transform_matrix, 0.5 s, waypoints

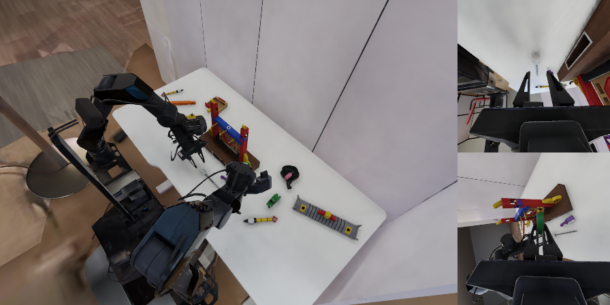R 325 -184 211, 69 51 -51, -26 -48 -84, 10. L 280 8 65, 8 -45 -89, 99 -7 12, 35. Camera 30 -471 900, 37 43 -82, 76 -65 0
right matrix: 0.677 -0.261 0.688 0.325 -0.709 -0.484 0.514 -0.184 0.199 -0.835 -0.513 0.211; gripper: 0.010
left matrix: 0.116 0.990 0.077 0.280 0.888 -0.069 -0.454 0.008 -0.444 0.121 -0.888 0.065; gripper: 0.035

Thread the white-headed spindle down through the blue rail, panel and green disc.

right gripper: 0.000
left matrix: -0.040 0.999 0.027 0.281 0.888 0.048 -0.457 0.010 -0.457 0.006 -0.889 0.051; gripper: 0.036
